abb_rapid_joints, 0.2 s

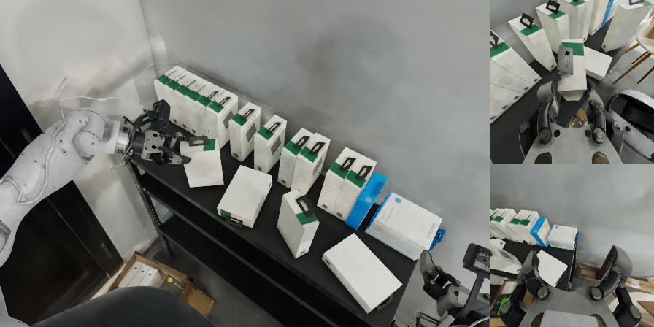R joints -52 -74 88 -121 -71 5 76, 557 -238 248, 95 14 -29, 15 -99 -1, 120. L joints 45 -21 -59 -71 15 -57 -26, 531 401 151, 60 -69 -41, -76 -65 0, 38. Camera 163 -51 812, 51 36 -78, 58 -82 0
T_ROB_R: MoveAbsJ [-51.5,-74.5,88.2,-120.7,-70.8,4.8,75.9], vmax, fine, tool0;
T_ROB_R: g_MoveTo 120.2;
T_ROB_L: MoveAbsJ [45.3,-20.8,-59.3,-71.3,15.4,-57.2,-25.9], vmax, fine, tool0;
T_ROB_L: g_MoveTo 38.2;

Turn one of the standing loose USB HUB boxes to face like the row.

T_ROB_L: MoveAbsJ [28.1,-16.1,-32.7,-69.4,16.9,-57.3,-12.9], vmax, fine, tool0;
T_ROB_L: g_MoveTo 24.0;
